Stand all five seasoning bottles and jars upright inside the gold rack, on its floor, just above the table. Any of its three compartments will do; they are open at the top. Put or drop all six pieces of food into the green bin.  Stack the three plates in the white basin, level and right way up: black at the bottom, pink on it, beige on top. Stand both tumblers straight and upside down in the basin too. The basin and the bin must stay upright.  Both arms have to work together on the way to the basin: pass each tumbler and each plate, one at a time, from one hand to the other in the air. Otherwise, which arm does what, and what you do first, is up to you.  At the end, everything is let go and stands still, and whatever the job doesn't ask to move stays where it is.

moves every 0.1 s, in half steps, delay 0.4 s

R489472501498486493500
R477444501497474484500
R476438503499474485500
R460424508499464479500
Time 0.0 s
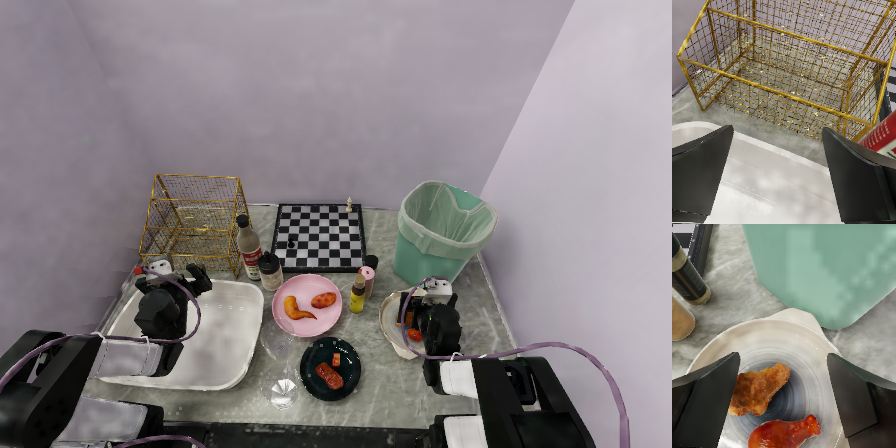C546 R564685360498528596600502502085 L407662373470503595594486531086

R449440500492460474500
R456466494487466477500
R447454493489462475500
R440450491488458473500
R429438493487452468500
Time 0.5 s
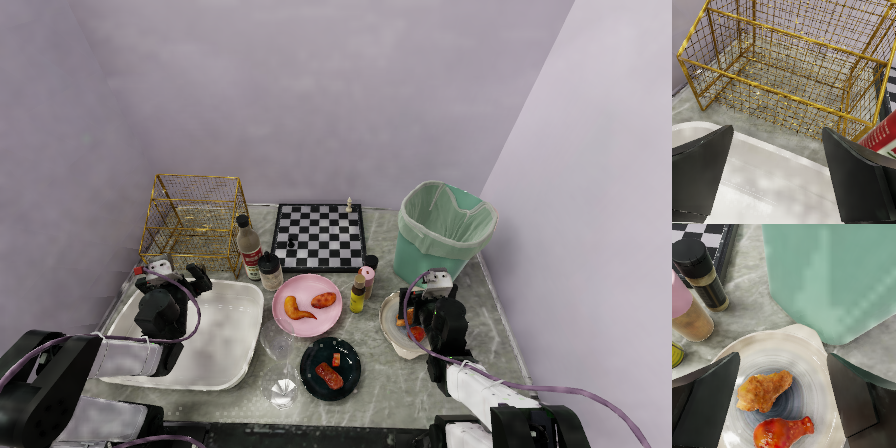C546 R560675359487529595599496515085 L407662373470503595594486531086

R422426493490450465500
R423432491488450465494
R425442486485450463494
R425450486482452465493
R424456488482452465500
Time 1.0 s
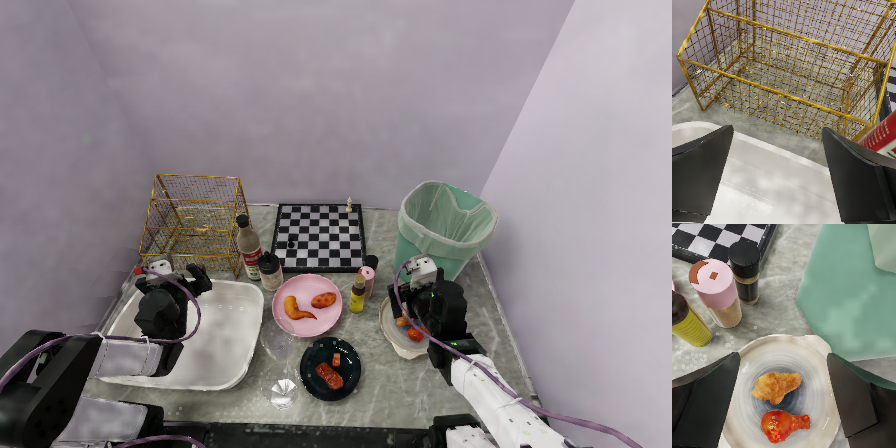C546 R550665358470537588591484538085 L407662373470503595594486531086

R422462489480452464500
R422462489480452464500
R418464492482452467500
R418468492482452467500
R418480494479452468493
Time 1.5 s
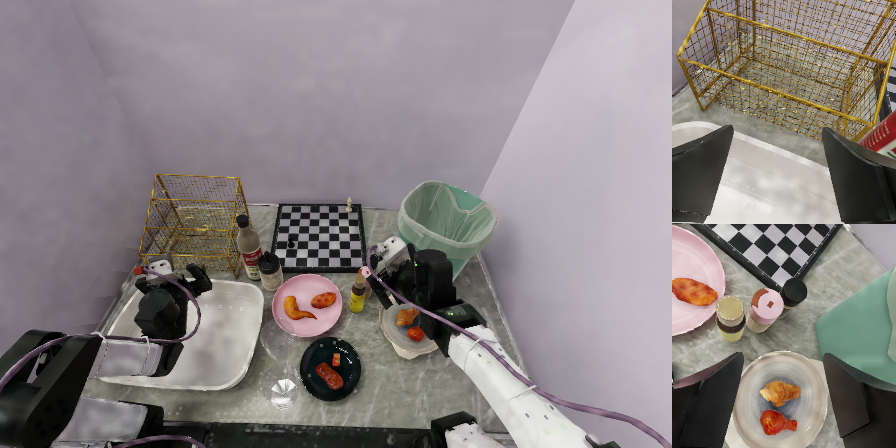C546 R535655357455551573573473563078 L407662373470503595594486531086

R416488493479452468493
R422500495478454470493 L510472503501504498500
R429510493480456472500 L522444505504508495500
R446512493484464478500 L525428508506510494500
R454518493485466482500 L535406516509516490492
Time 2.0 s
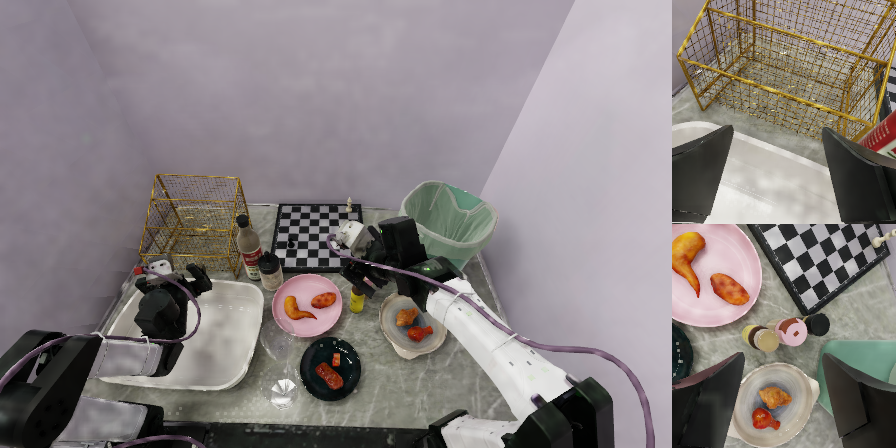C546 R520649359449568553547470583072 L407662373470503595594486531086

R458520494486468485500 L542418518505520491492
R454520500486466485500 L551426519501526492494
R461512498489470488500 L546444515498524493500
R466518495489470490500 L549442516497524495494
R471522493489468490500 L555438518497526497494
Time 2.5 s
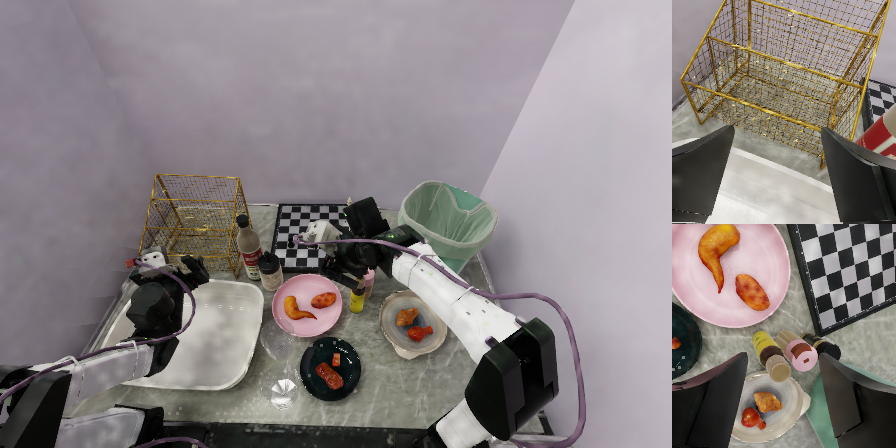C546 R510653360451580534526476593070 L409650374473499596595483527078

R468528496487466489500 L563424521499528497500
R470522494489470490500 L552430515503524497500
R471528493488470492500 L554432516500524500494
R474528489486468491500 L560436517496524505494
R473532493486466491500 L568424522493528508500
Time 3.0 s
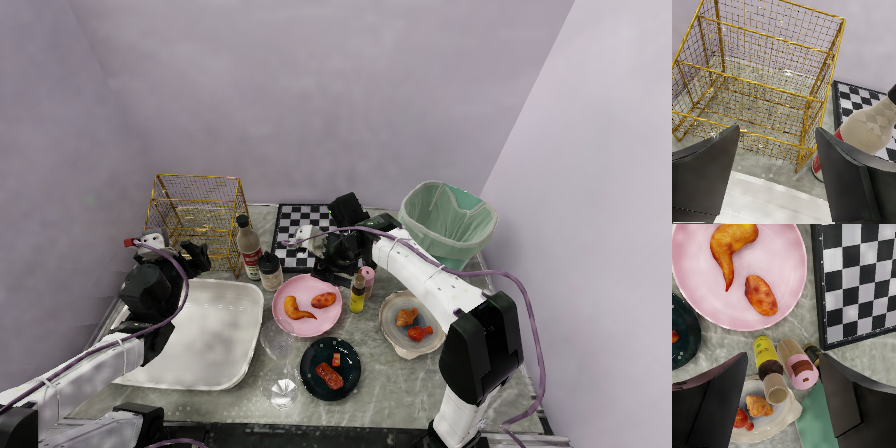C546 R506660362454586521511482598070 L418639377485501599597481515072

R477526493488470492500 L557434519496522507500
R481532487486468491500 L558454523489522513494
R482534484484466491500 L565470528484524518494
R481536487482464492500 L577464536482528522500
R484528484485470493500 L559466526488522517500
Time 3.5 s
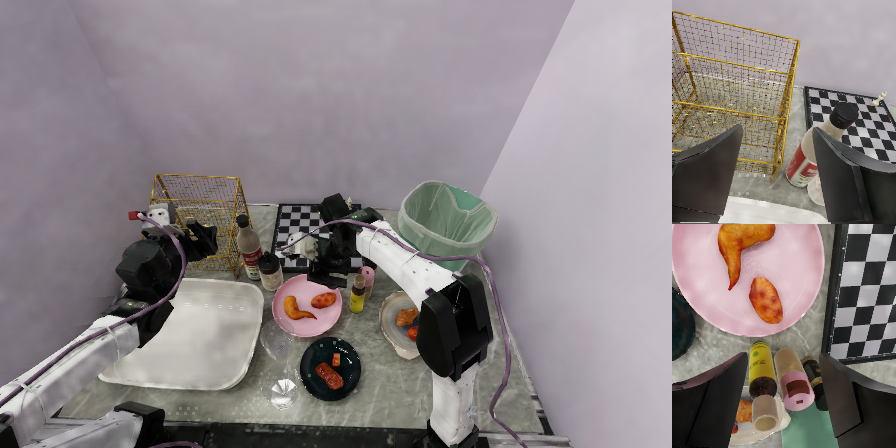C546 R503668363458591508496489599070 L428625381498500600598482502067

R487532481484470492500 L554482522488520517500
R490528478485470495500 L548502522486518518500
R487526483485470495500 L550506527486518518500
R487526481485472495500 L548502526489518515500
R490518480487476496500 L537496516492516512500
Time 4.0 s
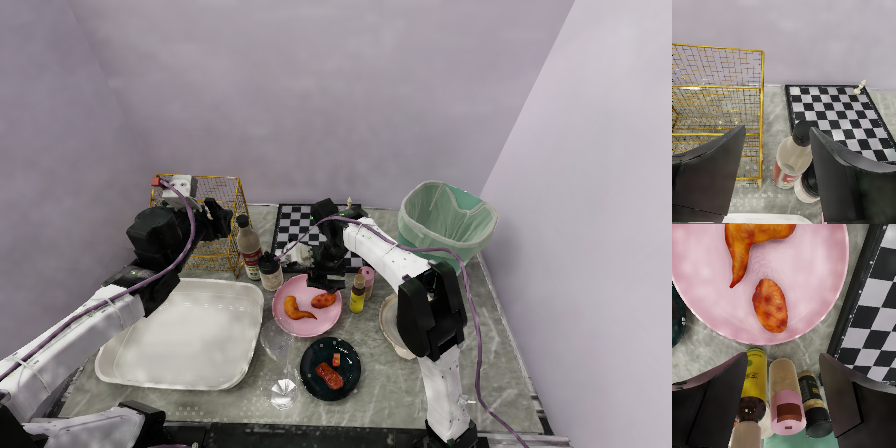C546 R503676364465593496482498598070 L439620386509509599599491491061

R490514480488482498500 L526494511498512508500
R490510480491486501500 L518496508501508504500
R489510482492490504500 L515498507503506503500
R489512482492490504500 L514502509504506501500
R490518480491492501500 L511504510504506501500
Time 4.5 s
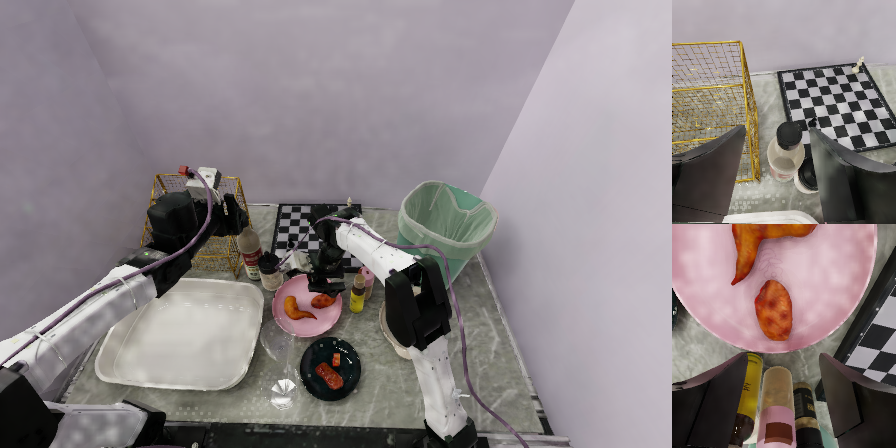C546 R502682364470594488472503596070 L446624391516520597599498484061

R490524480491492501500 L511504510504506499500
R492524479491492501500 L510502508506506500500
R492522479491492501500 L508500507506504500500
R492518479491492501500 L509496505506504500500
R490512480491492501500 L509492505506504500500
